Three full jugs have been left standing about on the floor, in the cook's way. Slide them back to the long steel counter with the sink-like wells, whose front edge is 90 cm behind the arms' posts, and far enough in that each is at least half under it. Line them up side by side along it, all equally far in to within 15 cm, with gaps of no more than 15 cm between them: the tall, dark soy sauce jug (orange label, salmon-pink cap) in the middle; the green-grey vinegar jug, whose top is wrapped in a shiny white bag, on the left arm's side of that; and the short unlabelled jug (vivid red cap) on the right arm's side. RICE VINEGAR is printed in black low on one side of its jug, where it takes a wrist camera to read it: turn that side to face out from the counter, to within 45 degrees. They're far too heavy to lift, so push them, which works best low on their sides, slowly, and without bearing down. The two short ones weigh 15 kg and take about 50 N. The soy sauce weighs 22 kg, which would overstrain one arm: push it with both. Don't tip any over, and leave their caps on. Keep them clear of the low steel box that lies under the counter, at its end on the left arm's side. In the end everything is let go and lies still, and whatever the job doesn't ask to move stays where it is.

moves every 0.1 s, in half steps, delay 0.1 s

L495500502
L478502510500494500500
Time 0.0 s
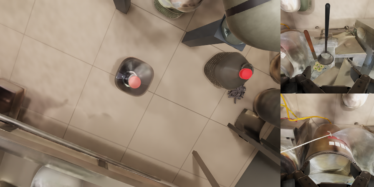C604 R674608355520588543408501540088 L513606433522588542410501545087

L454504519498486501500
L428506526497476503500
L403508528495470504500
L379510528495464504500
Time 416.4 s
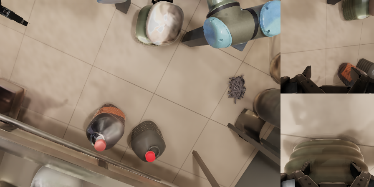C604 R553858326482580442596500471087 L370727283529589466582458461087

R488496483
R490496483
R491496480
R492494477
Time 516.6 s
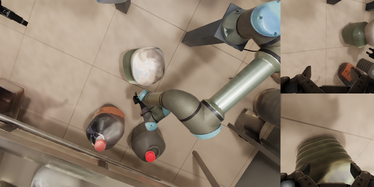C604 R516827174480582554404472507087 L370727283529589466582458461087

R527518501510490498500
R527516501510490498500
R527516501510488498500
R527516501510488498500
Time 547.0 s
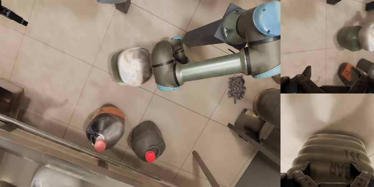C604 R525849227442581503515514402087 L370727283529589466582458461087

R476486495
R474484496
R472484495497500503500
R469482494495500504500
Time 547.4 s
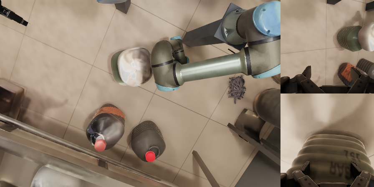C604 R525849227443582502515513402088 L370727283529589466582458461087

R466482493495500504500
R456480491495500504500
R459482492495500504500
R500500500500500500500
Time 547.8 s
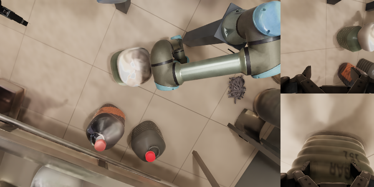C604 R525848227443582502515512402087 L370727283529589466582458461087

R500500500
R510504502
R506504499
R504504500
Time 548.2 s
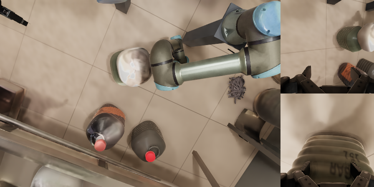C604 R525849227444583502516512402087 L370727283529589466582458461087

R490494498500500504500
R481488497499500507500
R480486496
R486490498
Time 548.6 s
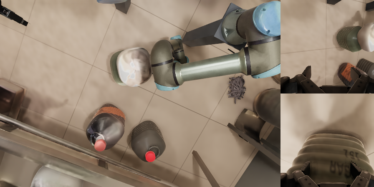C604 R523847227441581501515513402087 L370727283529589466582458461087

R486492498
R483490497
R480490496
R478488495
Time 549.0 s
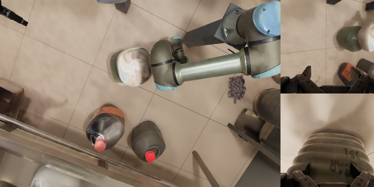C604 R523847227442582502515513402088 L370727283529589466582458461087

R473488494496502502500
R473486494
R469484494
R470482496
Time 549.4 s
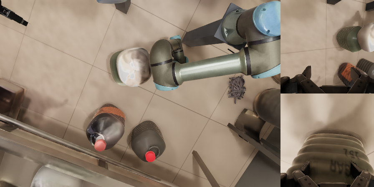C604 R523847227444583501515512402088 L370727283529589466582458461087

R467482495496500506500
R465482496496498506500
R465482496496498506500
R460482494495498504500
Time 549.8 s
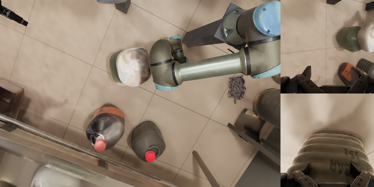C604 R522847227444583500516511402088 L370727283529589466582458461087

R500500500500500500500
R500500500
R512504501
R506504499
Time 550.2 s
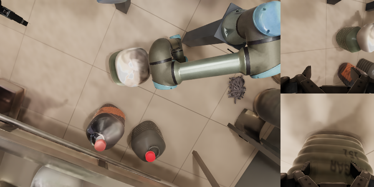C604 R522847227444583500516511402087 L370727283529589466582458461087

R506504499
hold
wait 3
R505512502501500502500
R509524500
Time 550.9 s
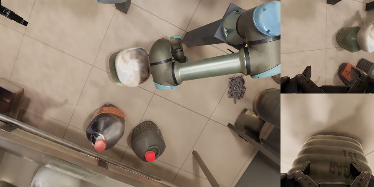C604 R523848227444583500516511402087 L370727283529589466582458461087

R512532501500500504500
R509528500
R507530501
R502532499
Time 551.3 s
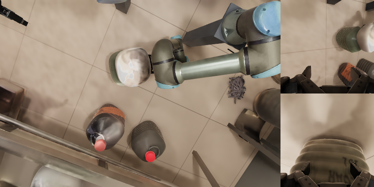C604 R525853227442581500516511402087 L370727283529589466582458461087

R502536499
R500530500
R490516498
R480504496
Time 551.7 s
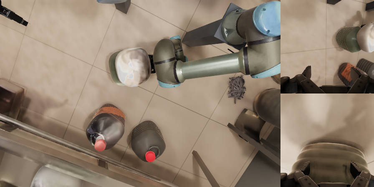C604 R525859227442581500516511402087 L370727283529589466582458461087

R474494496
R470486496
R477486497
R483488497
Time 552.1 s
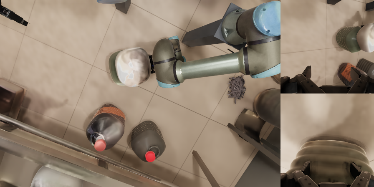C604 R521858226442582500516511402087 L370727283529589466582458461087

R483488497
R479486496
R476486495
R473486494497500503500
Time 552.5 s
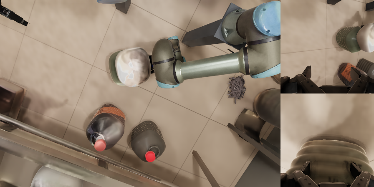C604 R521858226444583500516511402088 L370727283529589466582458461087

R471486493496500506500
R469484494495500504500
R466482493496500506500
R464484492495500504500
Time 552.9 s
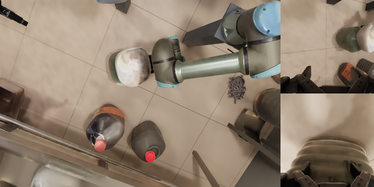C604 R521858226444583500516510402088 L370727283529589466582458461087

R461482491496500506500
R456482491494498505500
R459482492496498506500
R458484490496498506500
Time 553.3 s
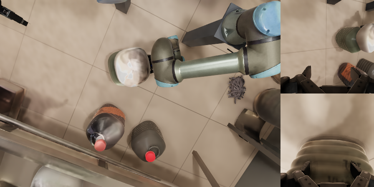C604 R520857226444583499516509402087 L370727283529589466582458461087

R453480493496498506500
R456484491495498504500
R500500500500500500500
R500500500
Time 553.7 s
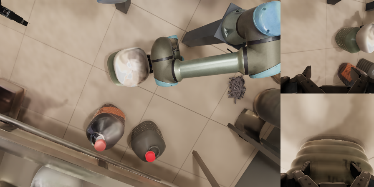C604 R519857226444583498516508402087 L370727283529589466582458461087

R512502501
R508504499
R504502500
R488492499498498505500
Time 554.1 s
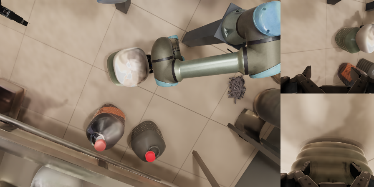C604 R520858226444583499516509402087 L370727283529589466582458461087

R479486496497498508500
R479486496499498507500
R486490498
R486490498
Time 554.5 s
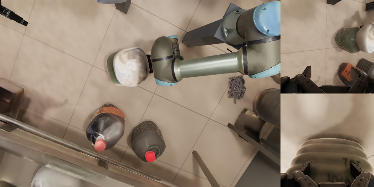C604 R518856226442581497517509402087 L370727283529589466582458461087

R483488497
R479488496
R476488495497500503500
R473488494
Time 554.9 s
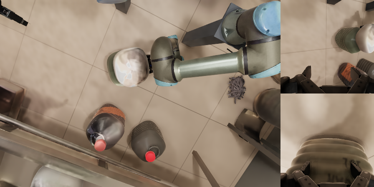C604 R518856226443582498517509402088 L370727283529589466582458461087

R471486493
R471484493497500503500
R468482492
R466480493
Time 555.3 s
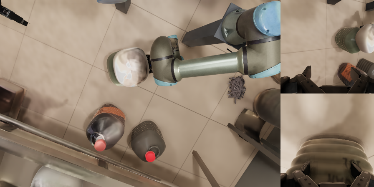C604 R517856226443582497517508402088 L370727283529589466582458461087

R464480494495498504500
R464480494495498504500
R464480494496498506500
R460478494498500505500
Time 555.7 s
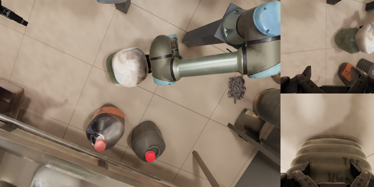C604 R516856226444583496517507402087 L370727283529589466582458461087

R457480493495498504500
R451478494496498506500
R453480493495498504500
R455478494498498505500
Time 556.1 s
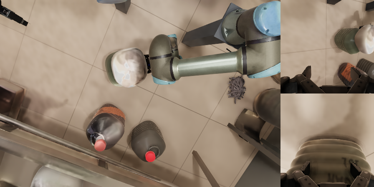C604 R515855226444583495518506402087 L370727283529589466582458461087

R453480493496498506500
R455480494498498505500
R453480493497498503500
R455480494498498505500
